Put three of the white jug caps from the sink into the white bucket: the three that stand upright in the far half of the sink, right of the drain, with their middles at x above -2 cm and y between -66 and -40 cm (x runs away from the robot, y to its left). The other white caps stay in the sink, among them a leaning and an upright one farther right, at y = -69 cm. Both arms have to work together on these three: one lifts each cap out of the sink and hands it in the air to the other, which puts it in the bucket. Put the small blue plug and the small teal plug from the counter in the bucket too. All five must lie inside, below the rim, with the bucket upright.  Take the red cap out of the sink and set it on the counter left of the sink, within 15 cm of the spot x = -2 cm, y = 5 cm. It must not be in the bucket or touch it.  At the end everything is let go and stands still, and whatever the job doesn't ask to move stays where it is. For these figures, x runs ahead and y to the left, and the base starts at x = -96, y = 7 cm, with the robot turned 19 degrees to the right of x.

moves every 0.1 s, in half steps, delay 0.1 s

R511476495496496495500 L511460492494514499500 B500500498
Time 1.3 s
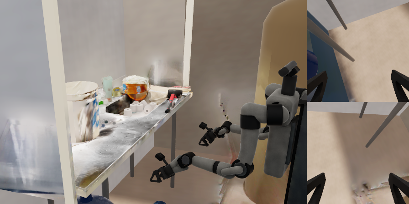C520 R590746739450567555556477579089e676691660 L505746625435568533560520577089e604691562

R531454495495492489500 L525424487491526494500
R538432495495486486500 L530398480488534494500
R544432493493486483500 L535400477485538493500
R546434489491486481500 L538398477482538493500
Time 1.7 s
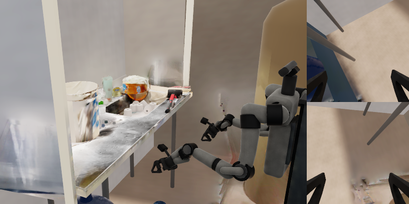C520 R593736737451572548549477584089e682689664 L509729622442571540573524564089e601687551

R546432491491486481500 L537398476482538493500
R545428494494486482500 L532388486485538496500
R542422497494486482500 L533388491484536495500
R541420495493486483500 L542390504485536493500
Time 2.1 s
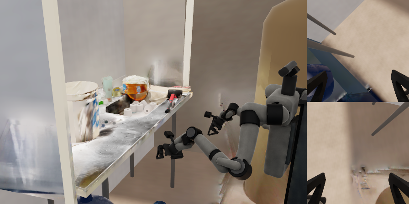C520 R602723732456582537536479591089e691683672 L518709619457578545588526539089e591673536

R541418495494486485500 L543388511485534496500
R541420495495486484500 L545390521485534496500
R540424493494486482500 L548394529485534493500e445378496
R541422495494486482500 L552398537486532495500e451374508
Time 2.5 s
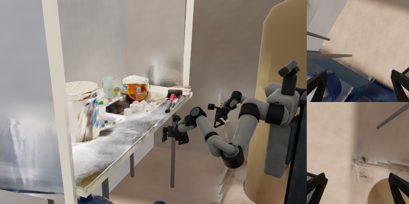C520 R609709729462589526524482595089e697670683 L527687623471584546596525514089e581654531

R539418496494484482500 L548394539486530498500
R541418495494484482500e530388548 L549394543488530497500
R542418497495486484500 L547392547488528497500
R542416499497488482500 L543392548489526498500
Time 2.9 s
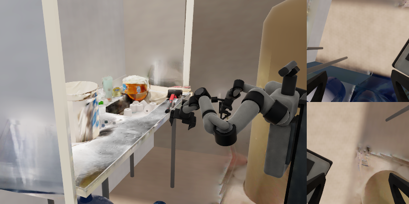C520 R616694726470594515510488599089e702652692 L539669631486590542597521489089e573631535

R540420493494486482500 L547390555492530499500e496388545
R539418492494486482500 L548390556492530499500e503392548
R541420492495484484500e519350496 L553388556490530497500
R540418493495484484500e518348484 L555388559492532499500
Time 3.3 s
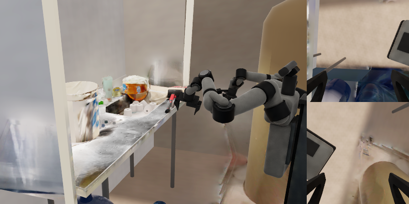C520 R624679723480598506499494600089e706629695 L548650640496593535594516469089e572611544

R544420500497488482500 L557396555490532497500
R538418502497490485500 L556402553489530495500
R534424500498488487500 L555404552490528497500
R520454503501492492500 L535444531494518499500
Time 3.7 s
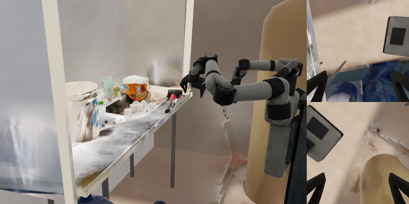C520 R631664720490599497488501599089e709606692 L558630651505596529586511450089e575597555

R509482506e502492496 L517480513497508500500e514474512
L504506499e508486501
R498498497
R494490502 L503494500
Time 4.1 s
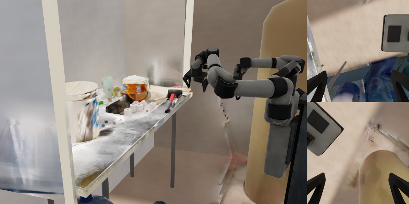C520 R634661721494600498486502599089e710602690 L562626654507596526583509444089e577592559

R497494502 L503496500
R502504499
R502504499
hold
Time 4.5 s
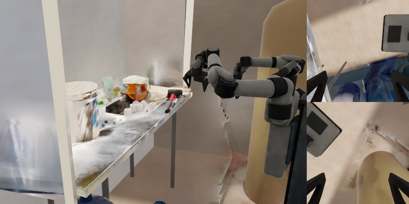C520 R633659721492600499486500599089e710602690 L562625654507596526582509444089e577592559

hold
hold
hold
B505499502
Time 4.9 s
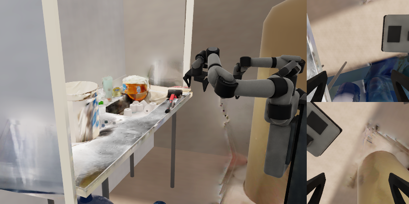C520 R633660721493600499486500599089e709602690 L562625654507596526582509444089e577592559

B510498503
B515497504
B518496504
B519496505
B519496505
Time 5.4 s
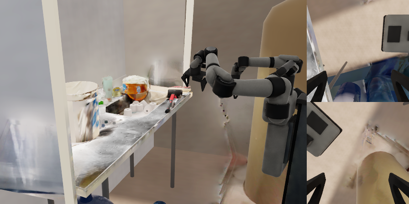C520 R630660723493600499485500599089e707602692 L559625655507596526583509445089e575592561

B519496505
B519496505
B519496505
B519496505
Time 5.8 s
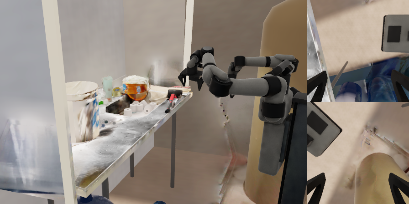C520 R625660726493600499484500599089e702602696 L555625658507596526583509445089e572592563

B519496505
B518496505
B518495505
B518495505
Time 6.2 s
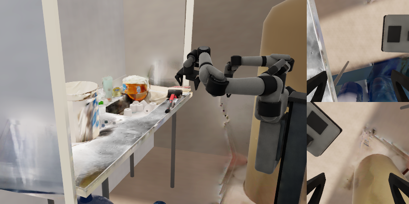C520 R620660729493600499483500599089e698602700 L551625660507596526584509446089e569592566

B519495505
B519496505
B519496505
B519496505
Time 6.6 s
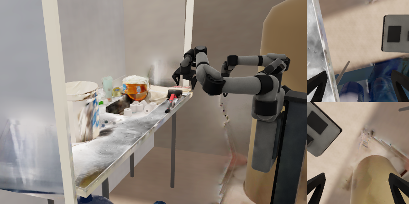C520 R616660732493600499482500598089e693602704 L547625662506596526584509447089e566592568

B519496505
B519496505
B519495505
B519495505
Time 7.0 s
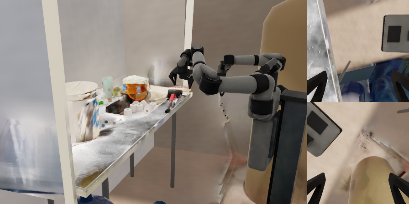C520 R611660735493600499481500598089e689602708 L543625665506596526585509448089e562592571

B519495505
B518496505
B518496505
B518496505
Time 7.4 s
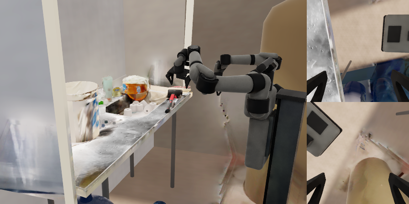C520 R606660738493600499480500598089e684602711 L539625667506596526585509449089e559592573

B519496505
B519495505
B519495505
B519495505
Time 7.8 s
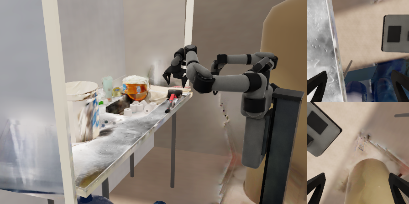C520 R601660741493600498479500598089e680602715 L535625669505596527586509450089e556592575

B519496505
B519496505
B519496505
B519496505
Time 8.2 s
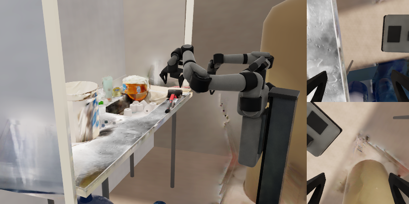C520 R596660744493600498478500598089e675602719 L531625671505596527587509451089e553592578

B518496505
B518496505
B518495505
B519495505
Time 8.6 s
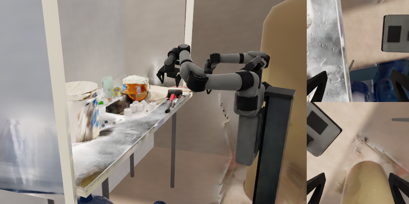C520 R591660747493600498477500597089e670602722 L526625673505596527587509452089e550592580

B519495505
B519496505
B519496505
B519496505
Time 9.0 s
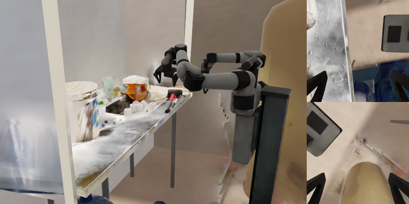C520 R586660749493600498476500597089e666602726 L522625675505596527588509452089e547592582

B519496505
B519495505
B518495505
B518495505
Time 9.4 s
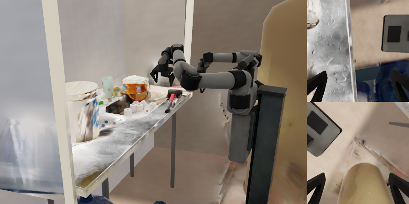C520 R581660752493600498475500597089e661602729 L518625677504596527588509453089e543592585

B518496505
B519496505
B519496505
B519496505
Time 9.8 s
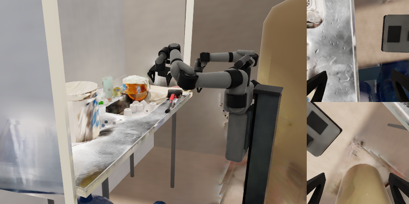C520 R576660755493600498474500597089e656602733 L514625679504596527588509454089e540592587

B519495505
B519495505
B518495505
B518496505
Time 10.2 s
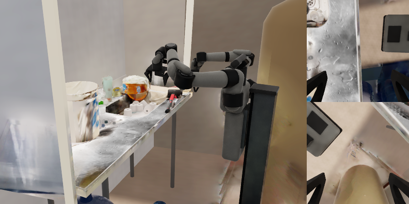C520 R571660757493600498473500596089e651602736 L510625681504596527589509455089e537592589

B518496505
B519496505
B519496505
B519495505
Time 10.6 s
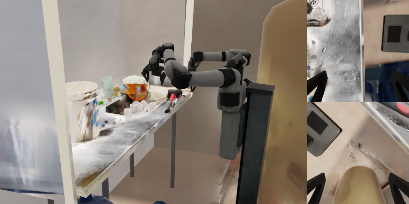C520 R566660760493600498472500596089e647602739 L505625683504596527589509456089e533592591

B519495505
B519495505
B519496505
B518496505
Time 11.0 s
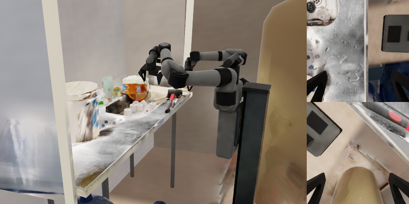C520 R561660762493600498471500596089e642602743 L501625685503596527590509457089e530592593

B518496505
B518496504
B519496505
B519495505
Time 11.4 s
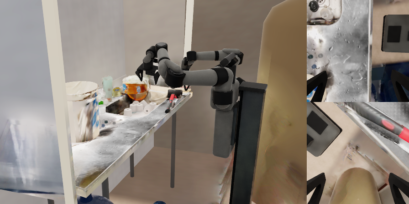C520 R556660764493600498470500595089e637602746 L497625687503596527590509458089e527592595

B519495505
B519495505
B518496505
B518496505
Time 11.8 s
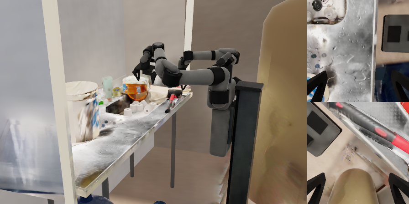C520 R551660767493600498469500595089e632602749 L492625688503596527591509459089e523592597

B518496505
B519496505
B519496505
B519496505
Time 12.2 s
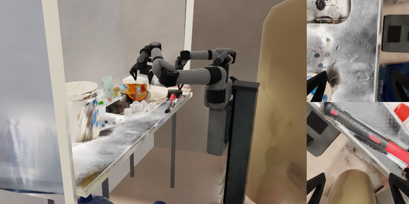C520 R546660769493600498468500595089e627602752 L488625690502596527591509460089e520592599

B519496505
B519496505
B519496505
B519496505
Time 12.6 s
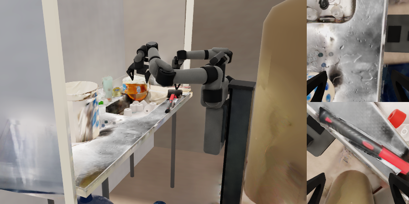C520 R540660771493600498467500594089e622602755 L484625692502596527592509461089e516592601

B518496505
B518496505
B518496505
B519496505
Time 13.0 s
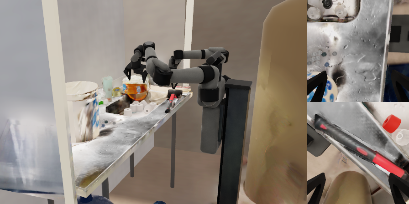C520 R535660774493600498466500594089e617602758 L479625693502596527592509462089e513592603

B519496504
B519497505
B519497505
B519497505
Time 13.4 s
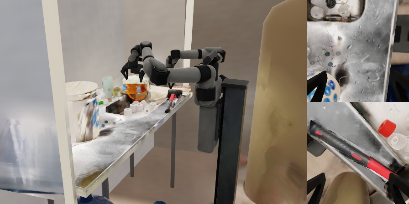C520 R530660776493600497465500594089e612602761 L475625695502596527592509463089e510592606

B519497505
B519497505
B519497505
B519498505
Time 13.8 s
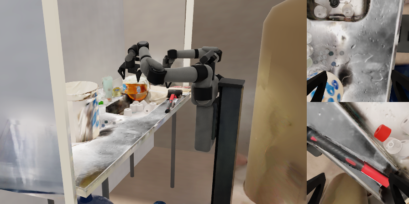C520 R525660778493600497464500593089e607602764 L471625697501596527593509464089e506592608

B519498505
B519498505
B519498505
B519498505
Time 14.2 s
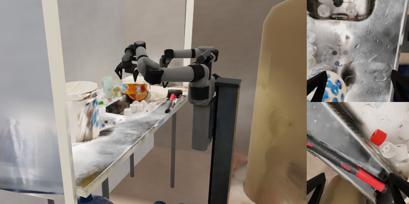C520 R520660780493600497463500593089e602602767 L466625698501596527593509465089e503592609

B519498505
B519498505
B519497505
B519497505
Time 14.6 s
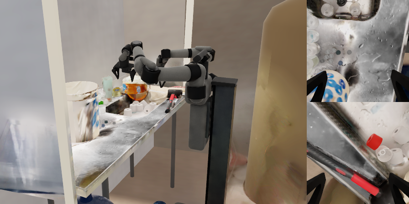C520 R514660782493600497462500593089e596602770 L462625699501596527593509466089e499592611

B519497505
B519498505
B519498505
B519498505
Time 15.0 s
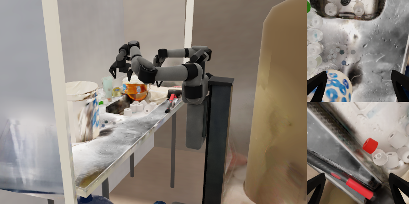C520 R509660784493600497461500592089e591602773 L457625701500596527594509467089e496592613

B519498505
B519498505
B519498505
B519497505
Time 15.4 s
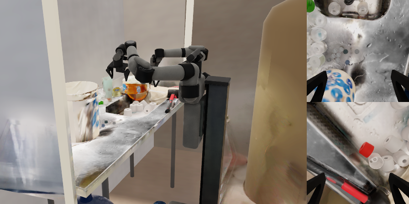C520 R504660786493600497460500592089e586602775 L453625702500596527594509468089e492592614

B519497505
B519497505
B519498505
B519498505
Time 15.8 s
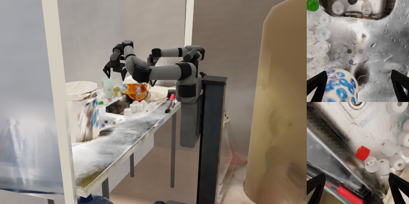C520 R498660788493600497460500591089e581602778 L448625703500596527594509468089e489592616

B519498505
B519498504
B519498505
B519498505
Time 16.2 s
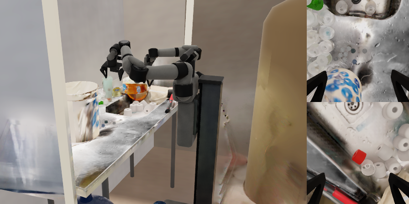C520 R493660789493600497459500591089e575602781 L444625705500596527595509469089e485592618

B519497505
B519497505
B519497505
B519498505
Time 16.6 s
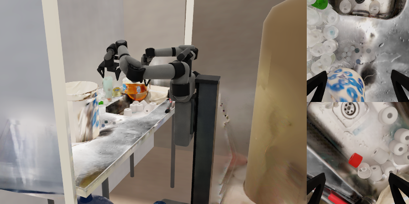C520 R488660791493600497458500591089e570602783 L439625706499596527595509470089e481592619

B519498505
B519498505
B519498505
B519497505
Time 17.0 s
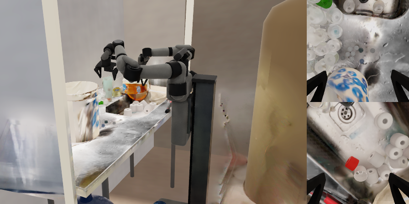C520 R482660792493600497457500590089e565602785 L435625707499596527595509471089e478592621

B514498503
B510499502
B505500501
hold
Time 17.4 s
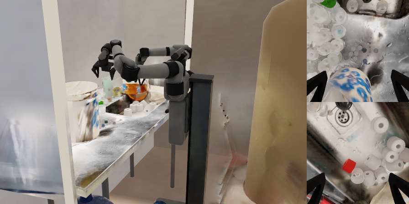C520 R478660794493600497456500590089e561602787 L431625708499596527596509472089e475592622

hold
hold
R509514503503506495500 L498518494494504502500
R518530504503510489500 L498536488491508503500
R525546498501512485494 L500552481487512504490
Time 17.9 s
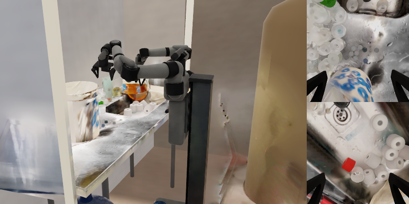C520 R480661795496600499459500591089e560603788 L431627707499597525595509470089e475592622

R527550498501512483494 L501552483487514506490e509482489
R525548500501512483494 L498556482487514504489e508480493
R524540496501512483500 L502546480486512502494
R510516505507514489495e472452478 L498534486488514508491
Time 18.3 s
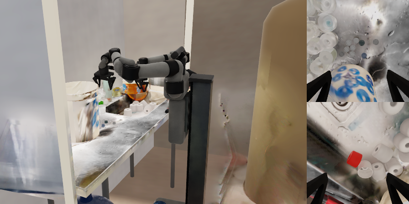C520 R487674794510599497466506594082e557610790 L431640703499599516592507461075e476591620

R505508515514514491500e467450475 L499546484486514509494
R506514513511514490494e463462478 L501550483487514506491
R507518508507512489500 L499550484487514506494
R507522508507512489495 L498554482487514504491e501498504
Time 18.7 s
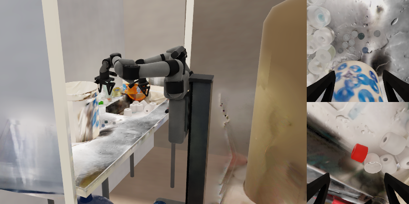C520 R492681795521598500477505597075e551604786 L431648700495600507587508452064e476591620

R513528508506512487500 L501554485487514504494e503496508
R518534504506512485495 L499548484487514504491
R519536506506514485500 L495540491488516508494
R519534506506514485495 L498548488487514506491
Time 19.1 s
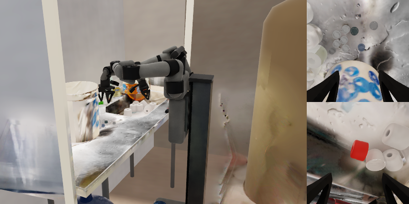C520 R496689796531595501486503599069e545604785 L431659695493600498582504443053e476592620

R520536508506512485500 L500552487487512504494
R520538504504510488500 L498552488489512506492
R522540503503508491500 L499554490491512503495
R517528501500506494500 L501534496494508502500
